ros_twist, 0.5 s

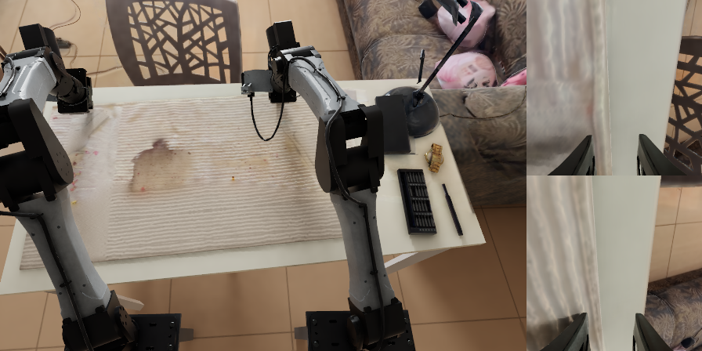R 598 -88 25, 48 3 -88, 87 8 48, 29. L 548 402 27, 41 5 -91, 91 8 41, 29. Camera 3 -2 728, 43 -5 -90, -2 -100 5

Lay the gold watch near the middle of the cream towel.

right_twist: {linear: {x: 0.000, y: -0.001, z: -0.001}, angular: {x: 0.00, y: 0.00, z: 0.00}}
right_gripper: {position: 0.030}
left_twist: {linear: {x: -0.001, y: 0.002, z: 0.000}, angular: {x: 0.00, y: 0.00, z: 0.00}}
left_gripper: {position: 0.030}
